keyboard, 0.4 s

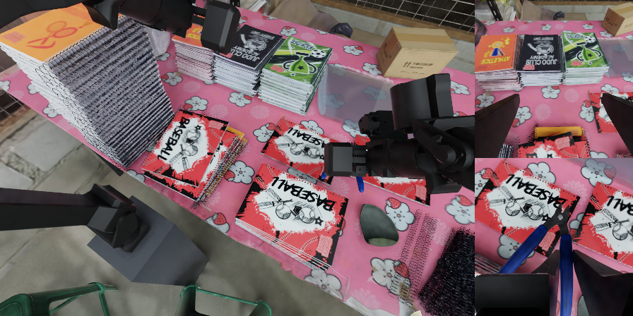R 255 404 234, 2 88 47, 100 0 -4, 11. L -58 218 411, 41 62 66, 85 -1 -52, 86. Camera 516, -1 85 52, 100 1 0

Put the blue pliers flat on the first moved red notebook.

R> a49 f50 w79 e5 x11
